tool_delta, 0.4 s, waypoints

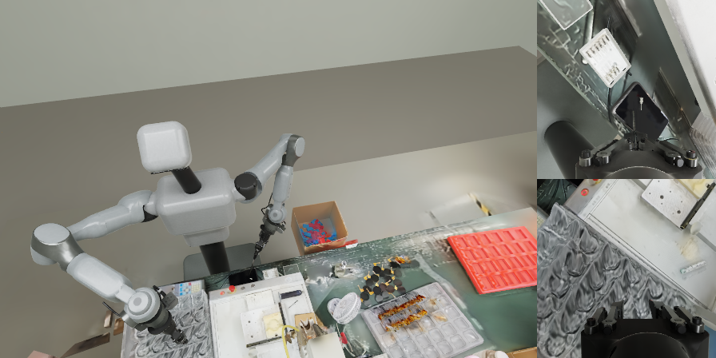R -312 1186 232, 18 98 -9, 76 -20 -62, 38. L -74 1454 667, -39 78 -49, -34 -62 -71, 3. Camera 1547, 0 77 64, 100 0 0

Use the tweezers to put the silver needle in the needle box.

R500500500500500500502 L500501500500500500501
